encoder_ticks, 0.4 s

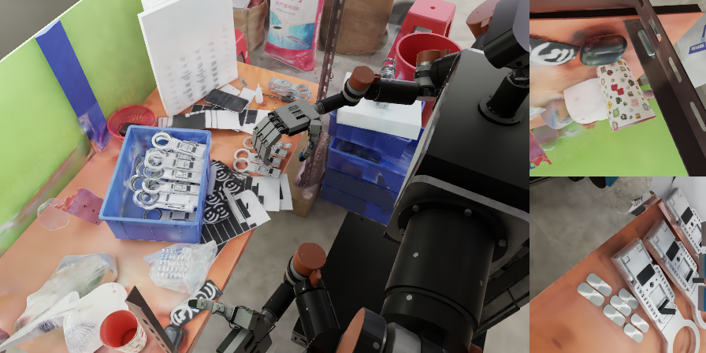R joints 132 -71 -129 -73 -66 -28 109, 443 -151 35, -3 15 -99, -93 -38 -3, 88, tips -101 -50 144, -131 -157 145, -102 -171 142, -74 -188 139. L joints -96 -87 -40 89 95 -130 31, 386 485 148, 94 2 -33, -13 95 -30, 144, tips -105 35 147, -157 204 127, -127 222 126, -95 234 127. Camera 128 617 1039, 28 -53 -80, -88 -47 0
3545,1243,582,1214,1295,1726,3283,88,-101,-50,144,-131,-157,145,-102,-171,142,-74,-188,139,954,1062,1589,3055,3132,565,2398,144,-105,35,147,-157,204,127,-127,222,126,-95,234,127

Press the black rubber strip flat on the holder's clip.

3555,1241,582,1225,1298,1721,3283,91,-101,-51,144,-131,-156,145,-101,-171,142,-73,-188,139,954,1062,1589,3055,3132,565,2398,144,-105,35,147,-157,205,127,-127,222,126,-95,234,127
